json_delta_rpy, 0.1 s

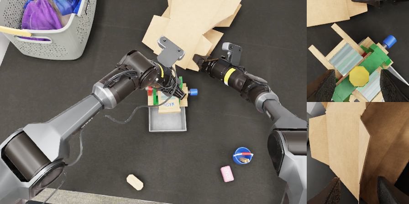R 566 -117 61, 63 63 -46, 24 -72 -65, 42. L 424 -9 169, 37 -26 -89, -59 -81 -1, 51. Camera 85 -12 854, 36 4 -93, 12 -99 0

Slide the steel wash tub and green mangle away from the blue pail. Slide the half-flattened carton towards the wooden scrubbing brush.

{"right": {"position": {"x": 0.2, "y": 0.2, "z": -0.5}, "rotation": {"roll": -0.2, "pitch": 0.2, "yaw": -0.3}, "grip": 0.31}, "left": {"rotation": {"roll": -0.4, "pitch": 0.1, "yaw": 0.1}, "grip": 0.43}}
